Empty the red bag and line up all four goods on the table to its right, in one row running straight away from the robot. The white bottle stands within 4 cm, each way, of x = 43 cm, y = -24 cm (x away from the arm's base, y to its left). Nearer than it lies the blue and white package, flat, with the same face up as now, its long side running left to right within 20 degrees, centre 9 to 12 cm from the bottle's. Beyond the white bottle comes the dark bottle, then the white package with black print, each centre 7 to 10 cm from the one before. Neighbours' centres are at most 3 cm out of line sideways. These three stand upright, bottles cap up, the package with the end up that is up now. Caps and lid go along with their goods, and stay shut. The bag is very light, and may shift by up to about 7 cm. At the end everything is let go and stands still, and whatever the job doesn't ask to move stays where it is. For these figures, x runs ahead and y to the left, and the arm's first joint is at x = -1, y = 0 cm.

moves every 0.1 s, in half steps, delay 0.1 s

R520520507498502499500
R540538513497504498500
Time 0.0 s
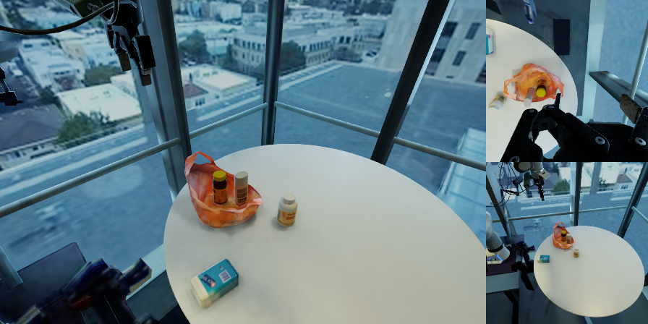C533 R439538390491598518429481568088e390471272

R558556515496506499500
R571568514495508497500
R578574511495508497495
R576574510493506495495
R573572508495506494491
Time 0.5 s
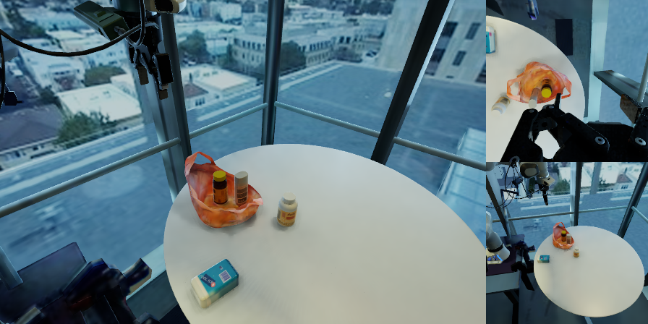C533 R449549392491599515433483572083e395471279

R571570507495506494500
R571568507495506494491
R571568504495506494495
R573568505495506494492
R573568505495506494500
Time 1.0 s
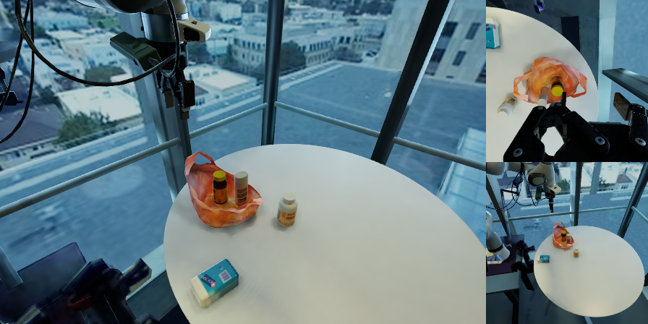C533 R460562393494599511436487575073e402471287

R573566508496506495492
R573566511495508497495
R575564512493508495492
R575564512493508495500
R577566513495508494495
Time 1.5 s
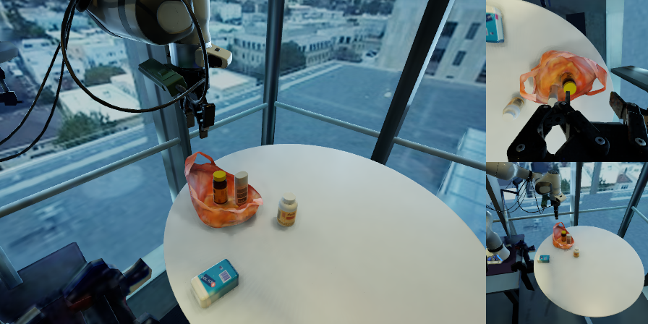C533 R472574393495600508438491578060e410473294

R576566515495508494500
R574566514495508494500
R574566514493510495500
R574566514493510495500
R576566515493510495500
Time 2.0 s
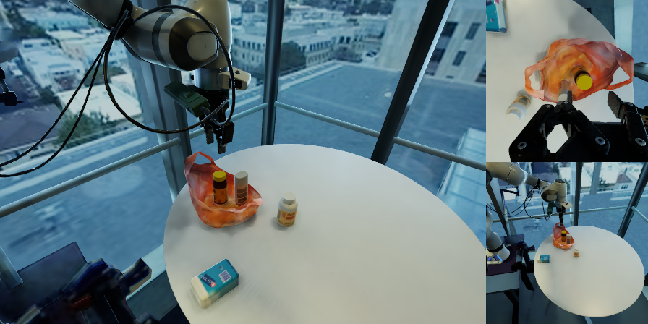C533 R482586394496600505441494581058e417476302

R560546513496508495500
R555542512496506495500
R549536510496506495500
R547534509496506495500
R539526508497506493500
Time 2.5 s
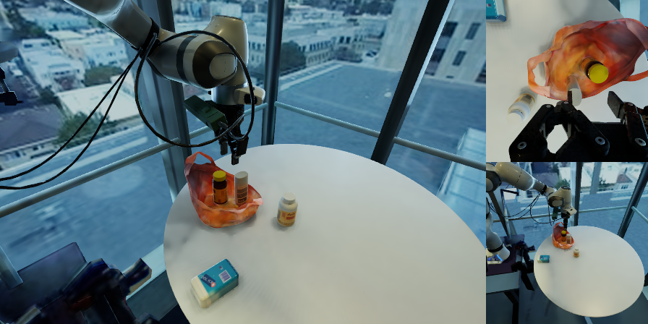C533 R491596395497600502444497583058e425480309

R535524506499506494500
R531522505499506494500
R530520502498504496500
R529518501498504496500
R528516503498504496500
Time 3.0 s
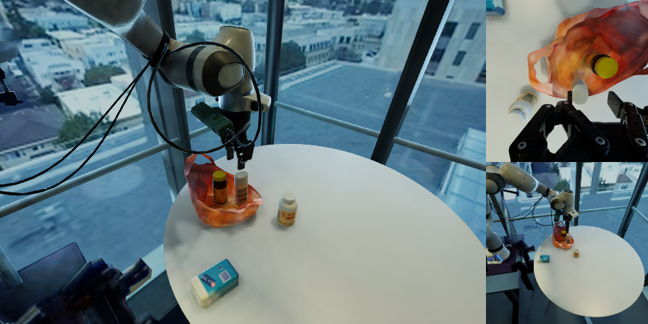C533 R495600396497600501446498584058e428483312

R526516501499504494500
R526516501499504494500
R522512501499504494500
R517508500499504494500
R514504500
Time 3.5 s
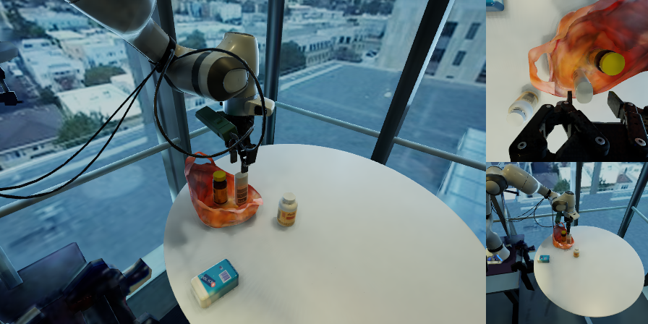C533 R497602396498600500446498584058e430484314

R514502500
R512500501
R512500501
R512500501
R512500501
R512502501
R510502500
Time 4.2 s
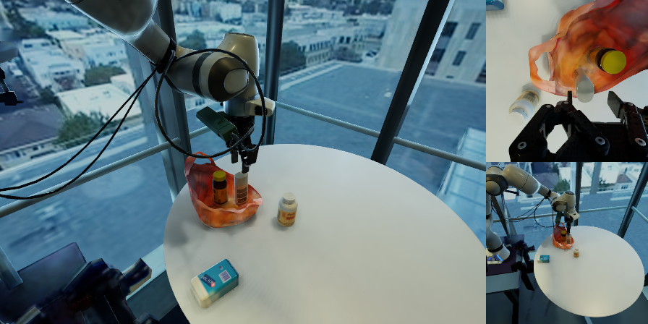C533 R498602396499600500447499585058e430485314

R506502499
R506502499
R504500498
R503500500
hold
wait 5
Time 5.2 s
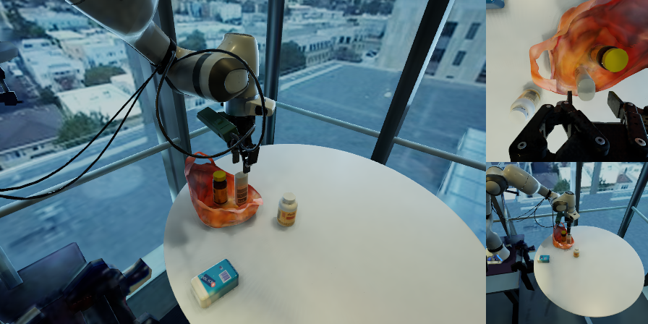C533 R499602396500600500447500585058e430485314

hold
R503518502500492500500
R505536503500486500500
R505556503499486502500
R502570504499488502500
R500570503499492502500
R499564502502494501500
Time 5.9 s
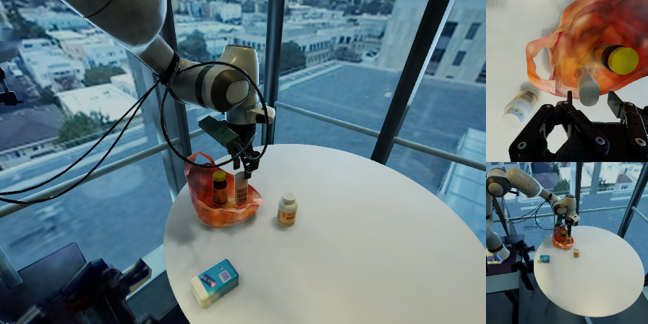C533 R499611396500600499445501583058e433488317

R500550500502494501500
R498540499
R495520494
R493506490
R493498490
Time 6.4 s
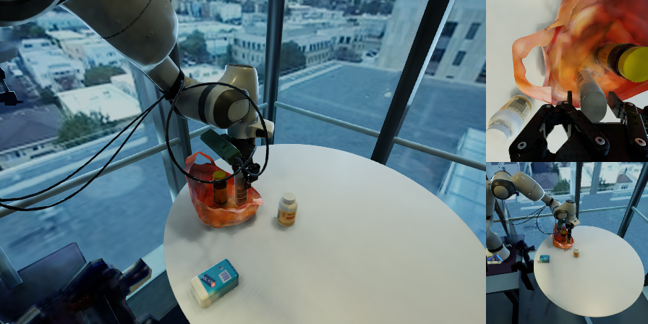C533 R499619397500600500444500583058e435491320

R493494490
R493494490
R493494490
R493494490500494500460
R493494490500494500460
R493494490500496500460
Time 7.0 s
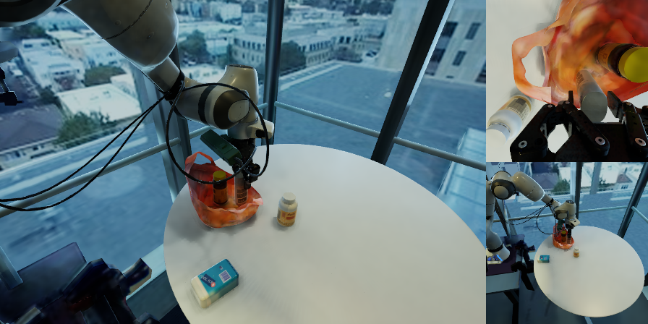C533 R499619397500600500444500583045e435491320

R493494490500496500460
R493494490500496500464
R493494490500496500467
R493494490500496500467
R493494490500496500467
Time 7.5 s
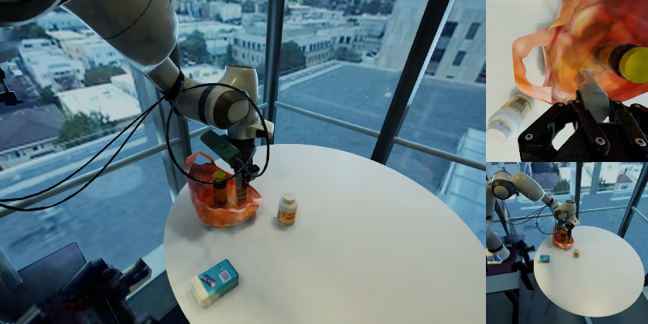C533 R499619397500600500443500582033e435491320

R493494490
R493494493
R496494495
R498496499
R500482497
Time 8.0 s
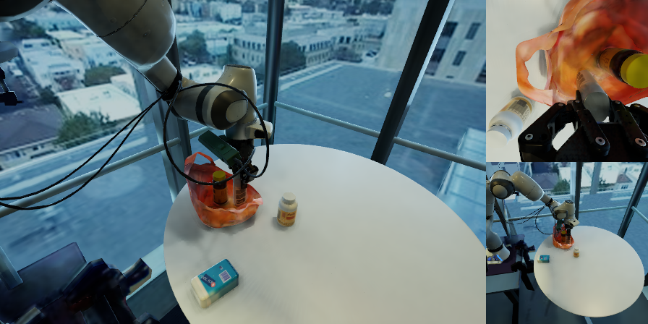C533 R498619395500600499442501581033e434489319

R498468496
R498444496
R498424496
R496412495
R493406493
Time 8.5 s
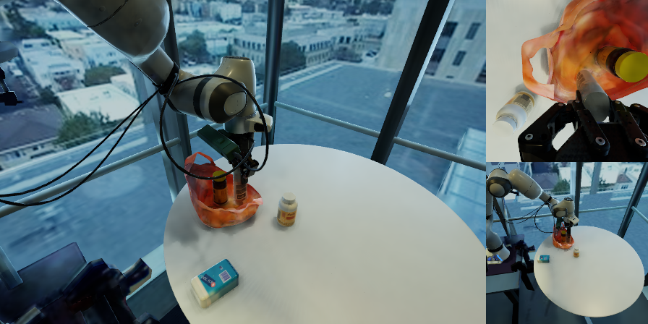C533 R499612396502600501442500581033e432487316

R492406494497502505490
R492408497497502505490
R496412502498502506490
R500418510498502506490
R499442512498500506490
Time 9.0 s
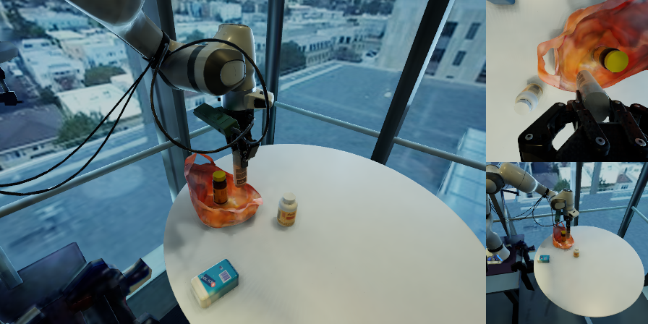C533 R499595394503600500442501581033e427482311

R499466512498500506490
R497484510499500509490
R496494509499502509490
R495496511499502509490
R496494512500502507490
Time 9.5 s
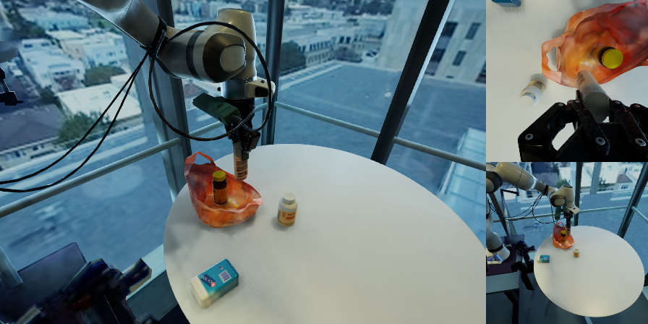C533 R499591394503600500442501581033e426481309

R496494512500502507490
R496494512500502507490
R496494512500502507490
R496494512500502507490
R498496513500502507490
R499498512
R500504510
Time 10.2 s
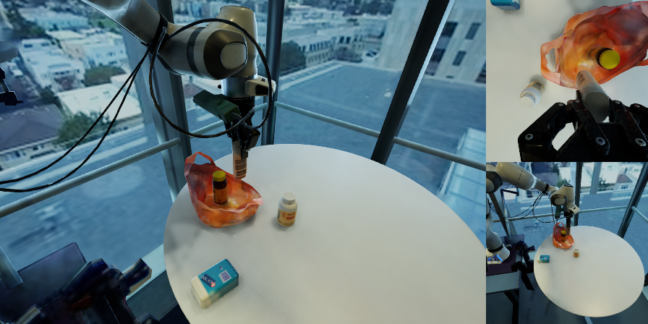C533 R498590395501600500442500582033e426481309

R501506508
R501508506
R501506506
R501506506
R501504506
R501504506
R501504506
R501506506
R501506506
R501506506
R499504504
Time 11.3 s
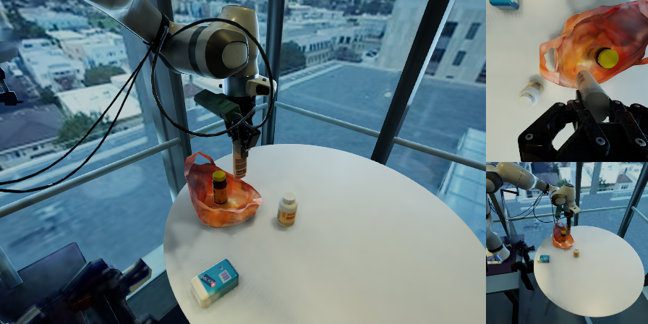C533 R499590395500600500442500582033e427481310

R499504504
R500502503
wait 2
R512502479500488500490
R526504457500478500490
R539504435500470500490
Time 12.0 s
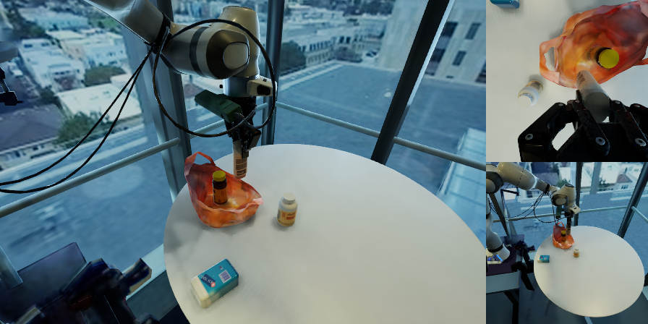C533 R500590394500600500439500579033e427482310

R544504421500466500490
R543502415500464500490
R540500416501462498490
R539498417502462497490
R541496419502462497490
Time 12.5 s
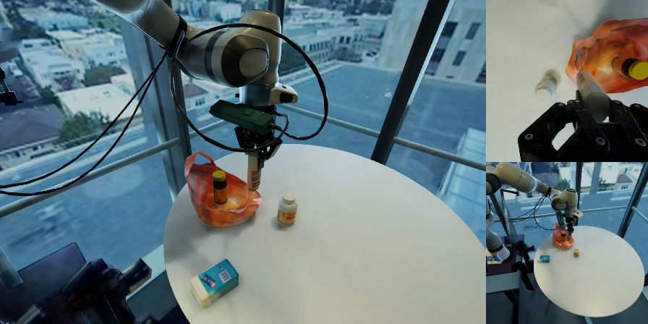C533 R510592381498600498422500563033e430481306

R546496422504460498490
R549496424505460496490
R553498430505462496490
R558498433503462495490
R562500441503462495490
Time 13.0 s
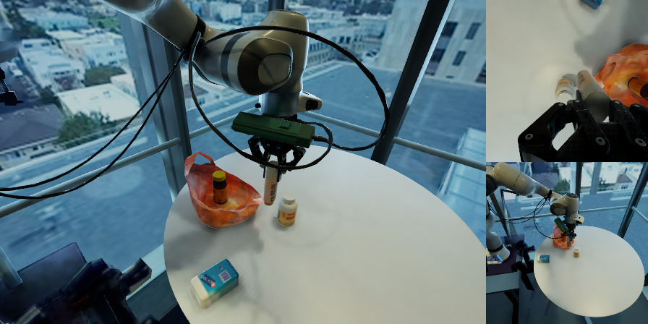C533 R520592367497600498409498542033e432481303

R569500448505462493490
R579502458505462493490
R588506467503460495490
R593518473503462495490
R593530476502462497490
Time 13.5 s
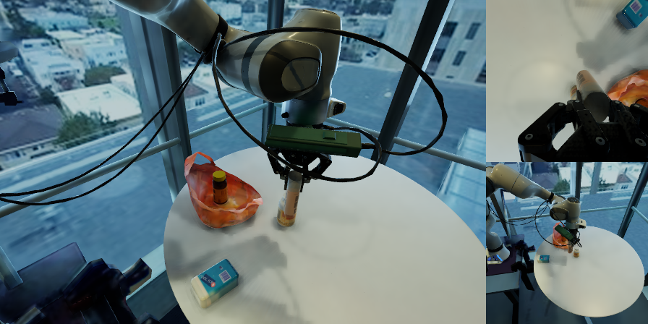C533 R533591357498600499402499518033e437483301

R582552482502470497490
R571568490502476497490
R550584499502484497490
R535588506503492495490
R525568510503496495490
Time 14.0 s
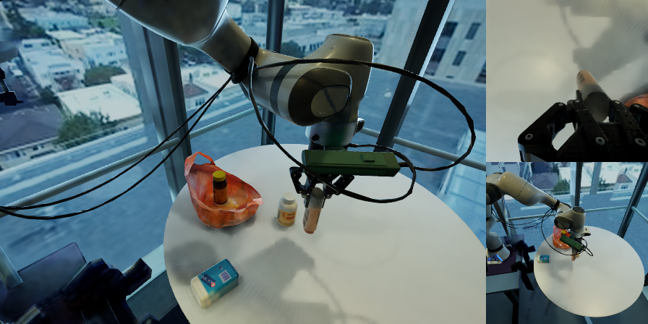C533 R542603353497600498400497503033e445488302

R517556510503498495490
R516544509505500493490
R516540509505500493490
R514536508503500492490
R511530505502500494490
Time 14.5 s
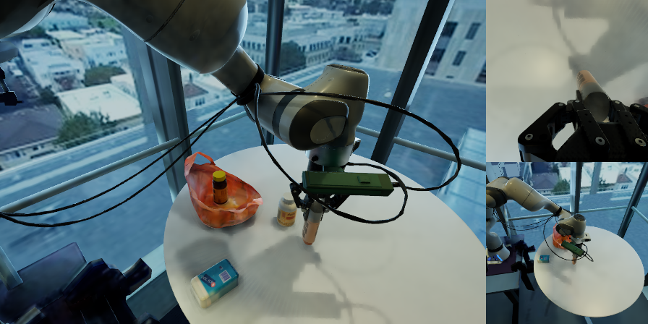C533 R543612354497600498400497503033e449493304

R509526504502500494490
R508522503502500494490
R508520503503500492490
R506520502503500492490
R504522501503500492490
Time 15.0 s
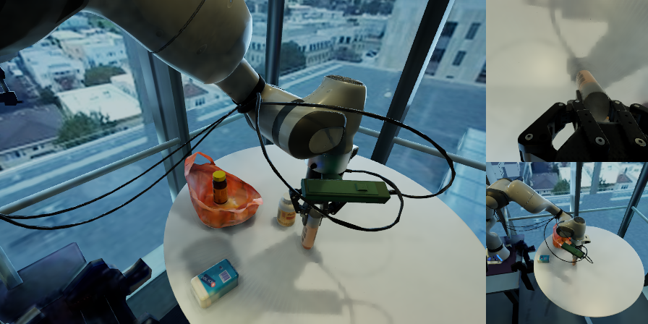C533 R543616354497600498400497503033e451494305

R503520500502500494490
R501516498502500494490
R503510500502500494490
R503506500503500492490
R503504500503500492490
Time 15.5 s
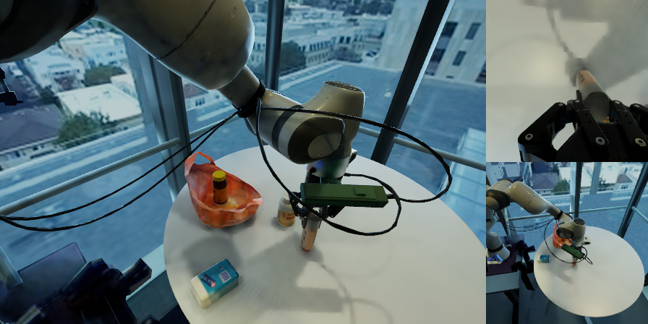C533 R543618354497600498400497503033e452495306

R503504500503500492490
R503504500502500494490
R501504498502500494490
R501504498502500494490
R501504498502500494490
R501504498502500494490
R501504498502500494490
hold
